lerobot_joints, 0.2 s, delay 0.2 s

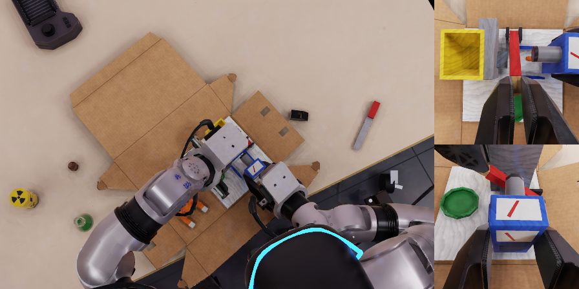R joints -11 -43 46 -49 54 31 -59, 225 -56 39, 82 26 -51, 30 -95 0, 34. L joints -78 43 -54 -14 -73 70 -3, 266 -13 71, 17 -51 -84, -95 -31 0, 9. Camera 123 67 918, 20 -9 -98, -41 -91 0
{"right_j1.pos": -11.0, "right_j2.pos": -43.3, "right_j3.pos": 46.0, "right_j4.pos": -49.0, "right_j5.pos": 54.5, "right_j6.pos": 31.0, "right_j7.pos": -58.6, "right_grip.pos": 41, "left_j1.pos": -78.3, "left_j2.pos": 42.8, "left_j3.pos": -54.1, "left_j4.pos": -13.9, "left_j5.pos": -72.6, "left_j6.pos": 70.2, "left_j7.pos": -3.4, "left_grip.pos": 11}

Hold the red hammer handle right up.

{"right_j1.pos": -16.2, "right_j2.pos": -40.5, "right_j3.pos": 45.3, "right_j4.pos": -45.5, "right_j5.pos": 57.3, "right_j6.pos": 33.4, "right_j7.pos": -59.1, "right_grip.pos": 0, "left_j1.pos": -77.6, "left_j2.pos": 43.4, "left_j3.pos": -54.5, "left_j4.pos": -14.5, "left_j5.pos": -72.1, "left_j6.pos": 69.5, "left_j7.pos": -3.6, "left_grip.pos": 3}
